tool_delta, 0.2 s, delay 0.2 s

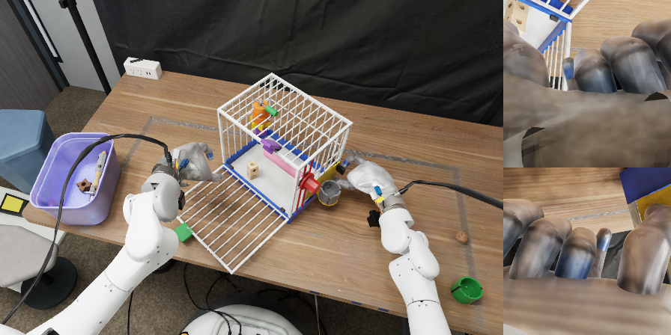R 265 824 589, -61 66 44, -59 -1 -80, 45, tips -50 -142 220, -54 -208 221, -19 -163 137, 1 -168 131, 22 -172 125. L -103 728 536, 42 89 19, -42 1 91, 58, tips -48 130 216, -50 208 218, -11 152 137, 10 155 132, 31 158 127. Camera 880, 0 80 60, 100 0 0

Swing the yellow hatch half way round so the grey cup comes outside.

R505499484497501498501 L500500500500500500503i500500500r500500500
